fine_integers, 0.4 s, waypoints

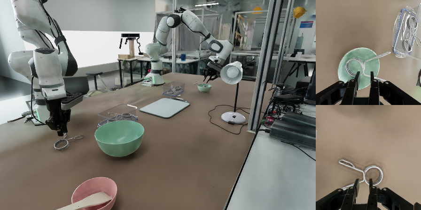R 314 -627 67, 1 0 -100, 46 -89 0, 26. L 515 527 99, -44 -13 -89, -85 -28 46, 26. Camera 1078 -961 465, -55 76 -36, 81 58 -1
31374,-62659,6677,30531,7366,101,2645,51467,52703,9860,22116,-16105,-4026,2557

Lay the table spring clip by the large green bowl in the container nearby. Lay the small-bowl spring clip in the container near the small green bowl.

31351,-62638,5892,30535,7370,64,2623,51608,52544,7975,21738,-15915,-4573,2619
